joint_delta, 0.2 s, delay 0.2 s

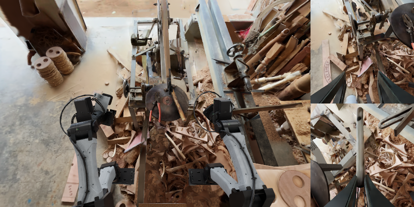R joints 5 60 55 -44 8 48, 297 -252 160, 66 -9 -74, -57 -71 -42, 12. L joints 14 57 69 -62 20 21, 259 258 228, 67 -19 -72, -26 -97 1, 50. Camera -89 41 923, 49 0 -87, 1 -100 1

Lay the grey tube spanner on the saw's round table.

R639531569452532544488 L500500500500500500501
